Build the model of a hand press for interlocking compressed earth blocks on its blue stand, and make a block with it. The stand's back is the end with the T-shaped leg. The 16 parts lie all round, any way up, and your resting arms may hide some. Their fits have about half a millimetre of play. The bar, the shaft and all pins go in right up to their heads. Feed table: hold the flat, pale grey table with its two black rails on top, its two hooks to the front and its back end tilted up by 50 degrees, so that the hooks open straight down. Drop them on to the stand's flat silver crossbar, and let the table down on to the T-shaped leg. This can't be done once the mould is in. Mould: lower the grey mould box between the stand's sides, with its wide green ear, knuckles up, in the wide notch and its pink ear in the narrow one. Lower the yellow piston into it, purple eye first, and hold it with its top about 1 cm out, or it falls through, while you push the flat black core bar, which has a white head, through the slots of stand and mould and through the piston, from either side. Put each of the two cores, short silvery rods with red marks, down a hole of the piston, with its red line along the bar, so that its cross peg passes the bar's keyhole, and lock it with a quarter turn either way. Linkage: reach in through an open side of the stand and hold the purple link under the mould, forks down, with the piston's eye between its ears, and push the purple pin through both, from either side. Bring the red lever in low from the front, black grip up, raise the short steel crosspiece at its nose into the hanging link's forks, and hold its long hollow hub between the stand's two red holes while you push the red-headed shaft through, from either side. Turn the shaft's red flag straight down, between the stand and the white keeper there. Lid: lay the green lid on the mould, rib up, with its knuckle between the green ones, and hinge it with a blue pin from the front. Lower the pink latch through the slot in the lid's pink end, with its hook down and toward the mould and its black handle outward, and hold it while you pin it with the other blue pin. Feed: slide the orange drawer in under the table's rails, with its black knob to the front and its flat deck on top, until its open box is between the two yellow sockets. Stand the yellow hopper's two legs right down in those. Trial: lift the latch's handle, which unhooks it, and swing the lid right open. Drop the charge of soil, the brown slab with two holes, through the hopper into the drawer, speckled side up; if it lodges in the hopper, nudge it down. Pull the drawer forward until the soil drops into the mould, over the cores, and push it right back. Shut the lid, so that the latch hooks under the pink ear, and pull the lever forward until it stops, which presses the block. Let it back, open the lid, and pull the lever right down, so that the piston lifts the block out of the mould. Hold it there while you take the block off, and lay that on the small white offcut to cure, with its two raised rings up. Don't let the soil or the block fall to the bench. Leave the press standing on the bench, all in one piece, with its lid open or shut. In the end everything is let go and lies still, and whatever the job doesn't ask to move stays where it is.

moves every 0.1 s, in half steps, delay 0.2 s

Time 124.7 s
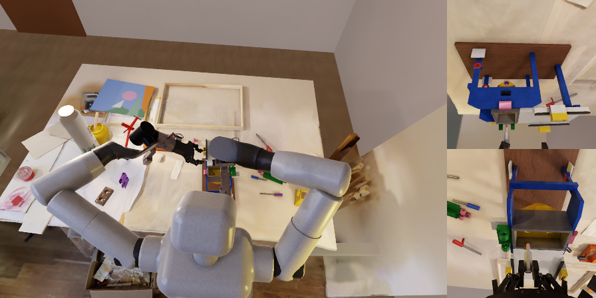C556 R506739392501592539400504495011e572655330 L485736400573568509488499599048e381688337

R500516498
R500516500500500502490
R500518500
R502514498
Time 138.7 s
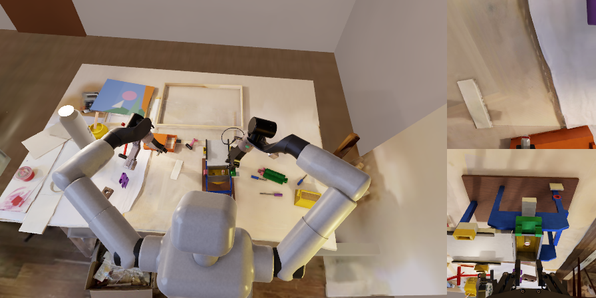C556 R510738392461592501506503400021e590669335 L432774433519597518408511539012e390692350

L500492502e506488499
Le506490499
hold
hold
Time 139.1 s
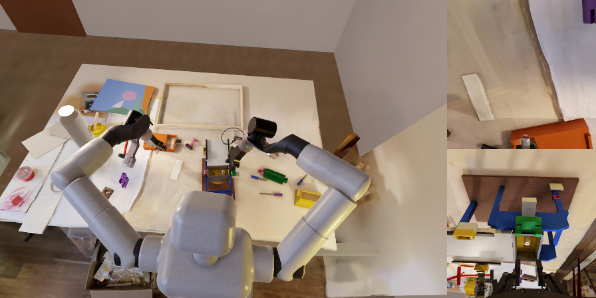C556 R510738392461592501506503400021e590669335 L431770433519596519408511538012e390690350

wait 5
L509496505502500498490e502502502
L532488517507500491490e502504504
L565474534514498483490e503508508
L597458547520496472490e505514510
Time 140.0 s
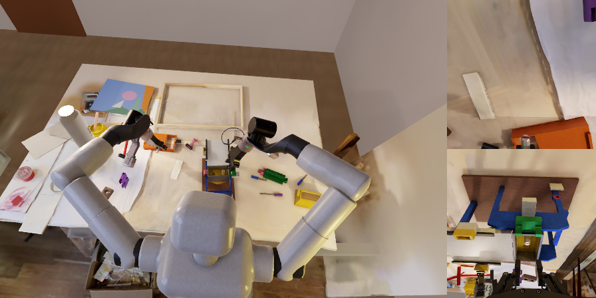C556 R510738392461592501506503400021e590669335 L432770433519596519408511538012e391690350

L620438557525494464490e505518512
L630416562526488455490e505520514
L632396562524480450490e505524514
L626380559519472444490e505528516
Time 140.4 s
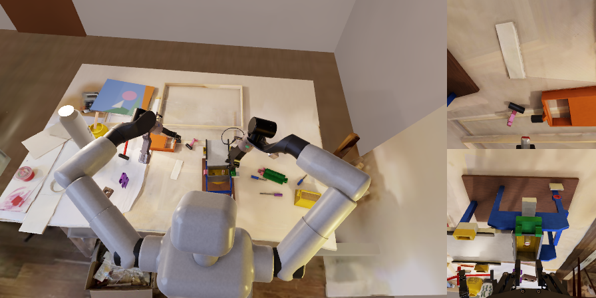C556 R510738392461592501506503400021e590669335 L453759445539585536411526537012e391692352

L611372550512466439490e505530516
L590370540502462436490e505532514
L567378528490460435490e505532514
L548390516478460436490e505534514
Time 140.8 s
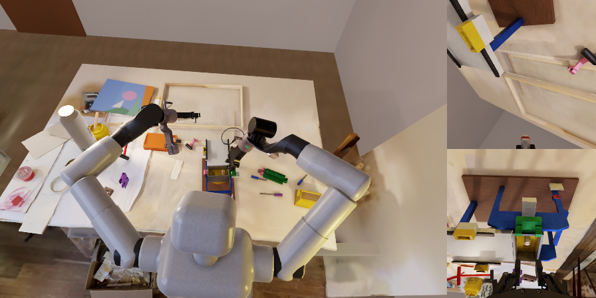C556 R510738392461592501506503400021e590669335 L477734457558559556421558521012e393697355

L530410501464462439490e505536514
L523430484457468442490e505536512
L519448468451476446490e505534508
L518462454445484451490e505534508
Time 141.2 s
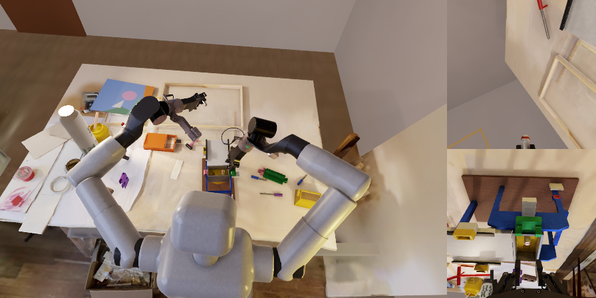C556 R510738392461592501506503400021e590669335 L485713459563543564453587487012e394704357

L517468444444490457490e505532506
L516474438448496463490e502528504
L516476438455500468490e502524502
L513482445462502475490e502520502
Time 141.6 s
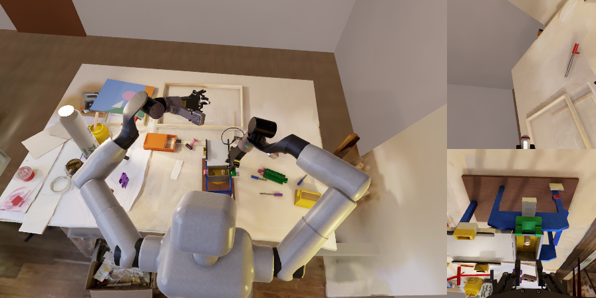C556 R510738392461592501506503400021e590669335 L489706449571545554486584448012e394710359

L510484457472504482490e502516502
L506490473485504489490e500510500
L501496490493502495490e500506500
hold
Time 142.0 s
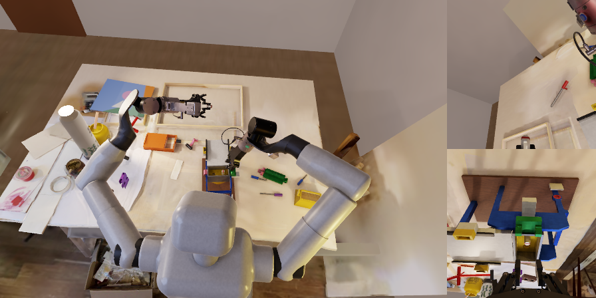C556 R510738392461592501506503400021e590669335 L492702439579545542498571429012e395713359

hold
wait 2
R493488517509498505500e506504499
R472450563532496519500e516512499
R452392613557498535500e528524497
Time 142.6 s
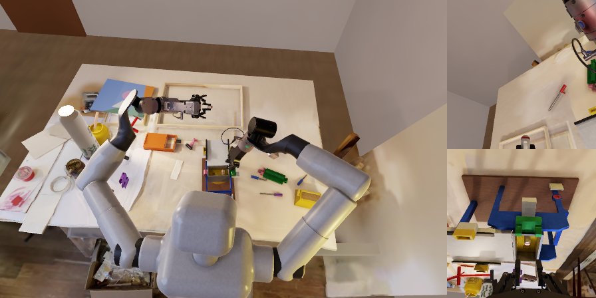C556 R510738392461592502506504400021e591669334 L492702438580545541498569428012e395714359

R448338635572500546500e534530495
R461304628577502551500e536532495
R483310600564504546500e532530493
R499368558541504530500e520520496
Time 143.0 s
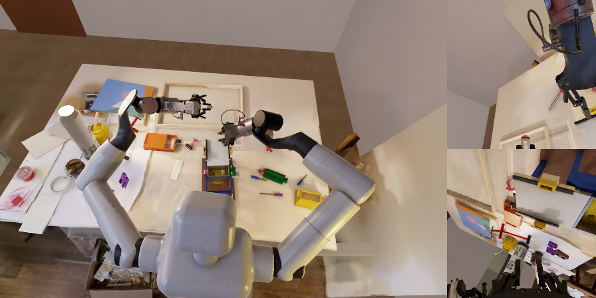C556 R501718411443576531503540408021e594672334 L492702438580545541498569428012e395714359

R504446522515502513500e510510499
R502494504
R502504500
hold
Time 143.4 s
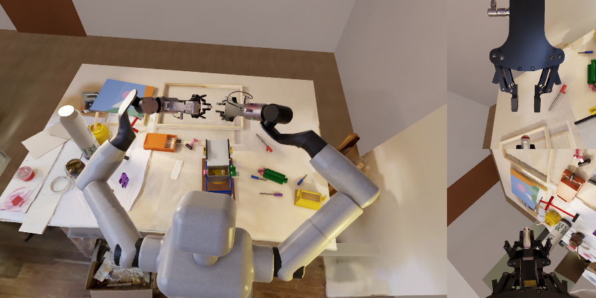C556 R499691425430547553489566426021e598676333 L492702438580545541498569428012e395714359

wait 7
R496504504500500500511
R491506509500500500511
R480514518500498502507
R474518522
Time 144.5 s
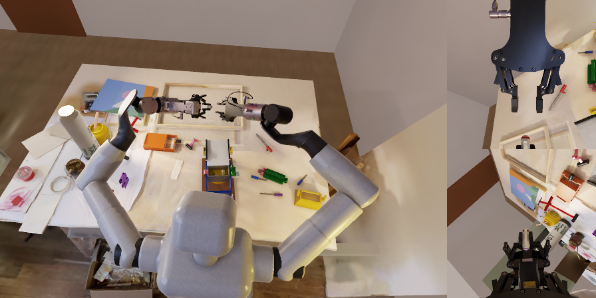C556 R499691425430548553489566426024e598677333 L492702438580545541498569428012e395714359

R483516516
R485512513
R483510516
R481512514
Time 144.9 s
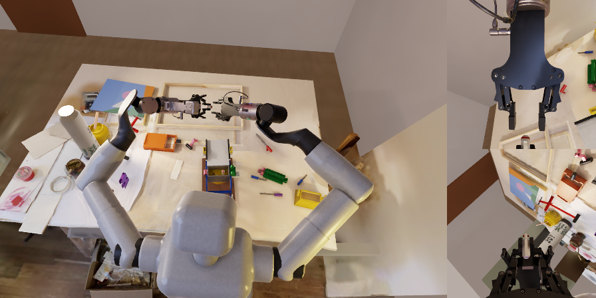C556 R495694428429547552489566426031e596677337 L492702438580545541498569428012e395714359

R489510509
R491508509
R491506509
R489508509
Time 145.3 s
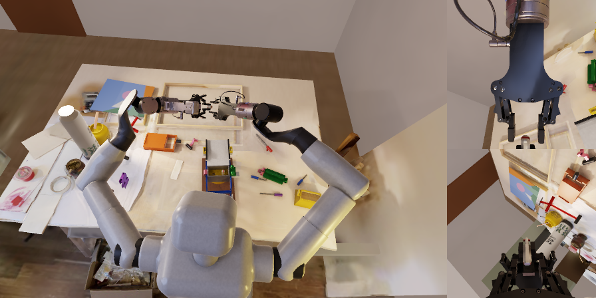C556 R493696430429547552489566426031e593677339 L492702438580545541498569428012e395714359

R491506509
R493506507500500500491
R493504507500500500491
R494504505500500500493
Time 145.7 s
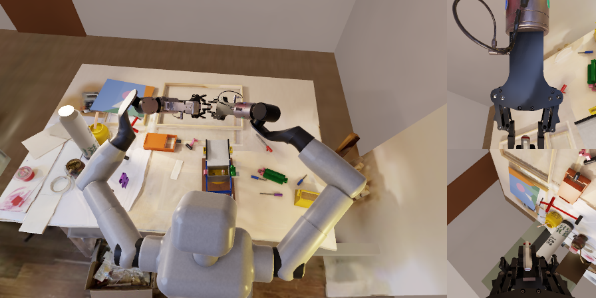C556 R491697432429547552489566425030e592677340 L492702438580545541498569428012e395714359

R498502502
R500500502500500500477
R500500502500500500477
R500500502500500500488
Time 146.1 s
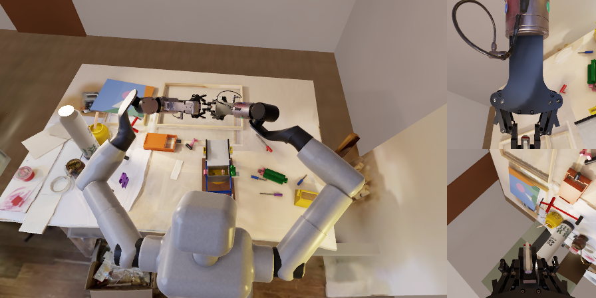C556 R490698432429547552489566425017e591678341 L492702438580545541498569428012e395714359

R500500502500500500489
R500500502500500500489
R500500500500500500489
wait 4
L500500500500500500521
L500500500500500500521
L500500500500500500518
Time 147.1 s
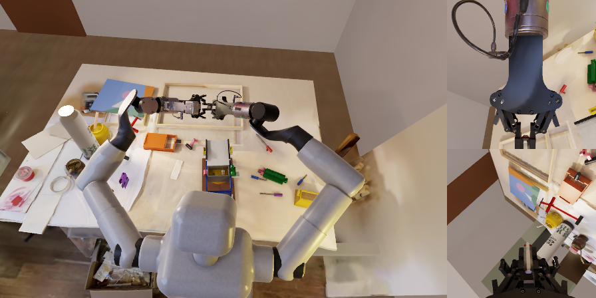C556 R490698433429547552489566425011e591677341 L492702438580545541498569428013e395714359

L500500500500500500505
hold
hold
hold
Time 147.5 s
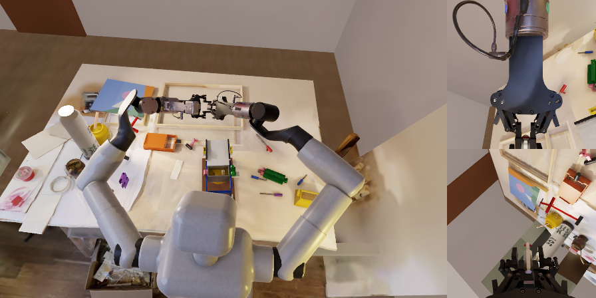C556 R490698433429547552489566425011e591677341 L492702438580545541498569428031e394714359

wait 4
L479488490e487494489
L441466471e461484467
L428458464e454480460
L458474482e474488476
L489494493
L502502496
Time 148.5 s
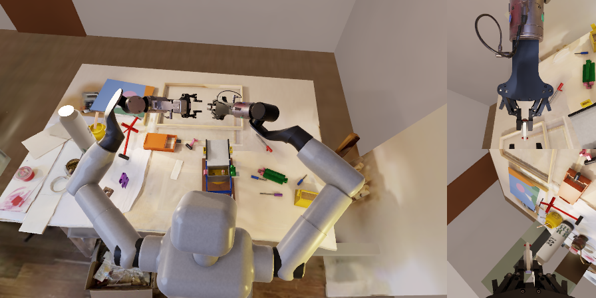C556 R490698433429547552489566425011e591677341 L482697433580544541499569428032e389712354

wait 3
R500504498498504502490
R501508494496508502490
R503518484490514501490
R502522478486522503490
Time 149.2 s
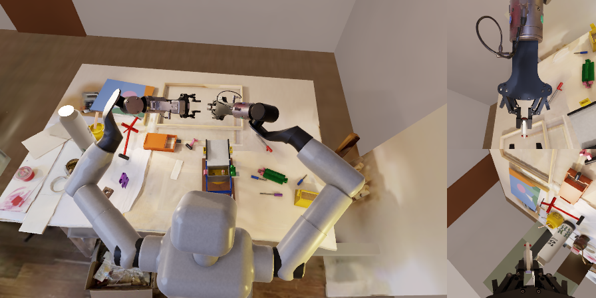C556 R490698432429547553487565425011e592677341 L482697433580545541499569428032e388711354

R501526472484526503490
R503528468482526504490
R501528468482528504490
R501530468482528504490
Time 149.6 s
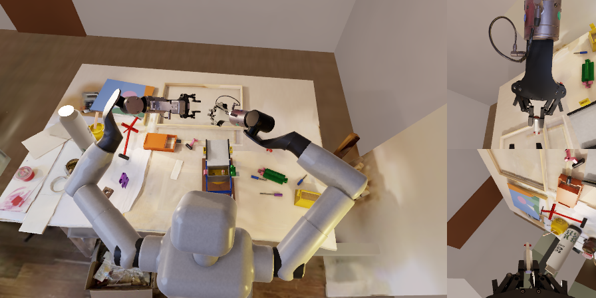C556 R491703428438551559472556422011e593677339 L482697433580545541498569428032e388711354

R501532466482528504490
R501534468480528504490
R499534468480528504490
R499534470482528504490
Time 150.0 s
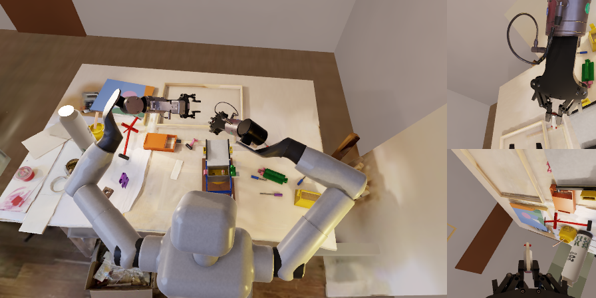C556 R492708422450558564453544424011e593677340 L482697433580545541498569428032e388711354

R499534468482528504490
R499534470482528504490e477468494
R501530472484528503490e473460488
R506528473484528501490
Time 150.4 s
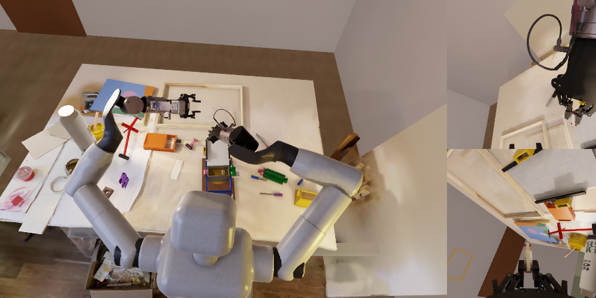C556 R493715416461565565436531430011e590676341 L482697433580545541498569428032e388711354

R503530472482530502490
R503530472482530504490
R503530472484528503490
R506530473484530503490
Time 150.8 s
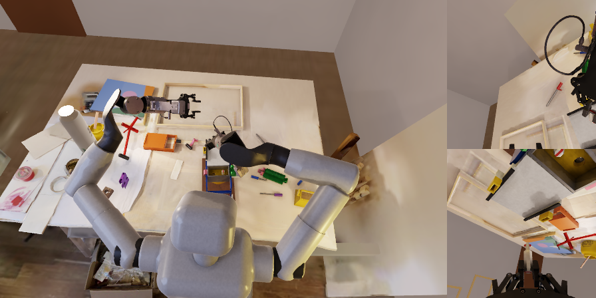C556 R493721410473573563421520442011e585669339 L482697433580545541498569428032e388711354

R503530472482530502490
R503530472482530502490
R504528474482530504490
R504530474482530504490
